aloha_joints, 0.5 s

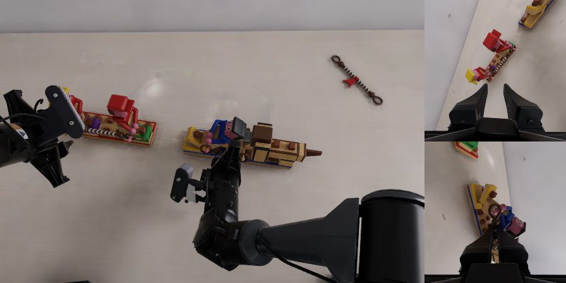R joints 65 115 -54 -81 62 62, 285 -25 96, 88 -9 -46, 43 -24 87, 7. L joints -5 68 -41 -4 36 65, 288 276 187, 57 -6 -82, -76 -42 -49, 33. Camera -4 8 698, 47 -1 -88, -2 -100 0
[-0.081, 1.189, -0.724, -0.078, 0.626, 1.139, 0.33, 1.137, 2.000, -0.942, -1.422, 1.074, 1.074, 0.07]

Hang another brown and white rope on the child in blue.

[-0.081, 1.189, -0.724, -0.078, 0.626, 1.139, 0.34, 1.138, 1.999, -0.953, -1.416, 1.088, 1.066, 0.35]
